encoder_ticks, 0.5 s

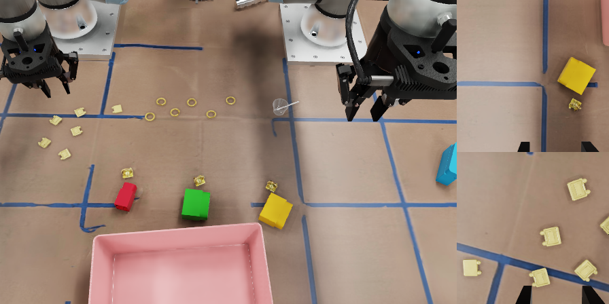R joints 79 -108 136 -119 -90 -27, 339 -307 140, 0 0 -100, 28 -96 0, 36. L joints -88 -93 -88 -85 90 1, 537 258 346, 6 -1 -100, 1 -100 1, 36. Camera 866 16 804, -49 6 -87, 2 100 6
2944,820,3596,693,1023,1738,36,1046,989,1050,1076,3067,2061,36

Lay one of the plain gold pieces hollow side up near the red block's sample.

2858,882,3675,556,1023,1319,36,1046,989,1050,1076,3067,2061,36
